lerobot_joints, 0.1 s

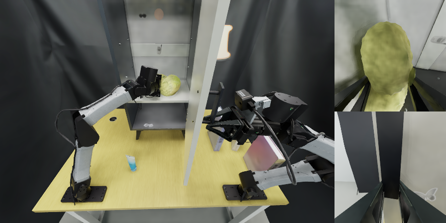R joints 81 44 67 -17 -10 1, 12 -130 477, -3 99 11, 100 3 0, 30. L joints -49 115 128 -33 -31 -100, 440 39 391, 92 -25 -30, 29 -9 95, 74. Camera -250 -5 723, 79 -1 -61, -1 -100 0
{"right_j1.pos": 80.8, "right_j2.pos": 43.8, "right_j3.pos": 67.1, "right_j4.pos": -16.9, "right_j5.pos": -10.4, "right_j6.pos": 1.1, "right_grip.pos": 31, "left_j1.pos": -48.6, "left_j2.pos": 115.2, "left_j3.pos": 127.9, "left_j4.pos": -33.2, "left_j5.pos": -31.5, "left_j6.pos": -100.3, "left_grip.pos": 76}

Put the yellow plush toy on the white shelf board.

{"right_j1.pos": 80.1, "right_j2.pos": 44.5, "right_j3.pos": 67.3, "right_j4.pos": -15.4, "right_j5.pos": -10.0, "right_j6.pos": 1.7, "right_grip.pos": 69, "left_j1.pos": -48.5, "left_j2.pos": 115.7, "left_j3.pos": 129.6, "left_j4.pos": -34.7, "left_j5.pos": -31.4, "left_j6.pos": -100.6, "left_grip.pos": 100}
